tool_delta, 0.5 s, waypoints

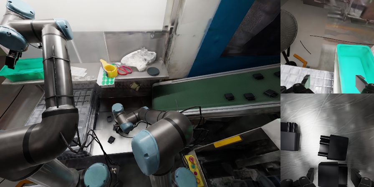R -131 933 442, 0 100 1, -30 1 -96, 73. L -644 345 520, -65 76 -1, -19 -16 97, 88. Camera 949, 2 74 68, 100 -3 0

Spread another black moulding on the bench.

R499499501500500500442 L500500500500500500499
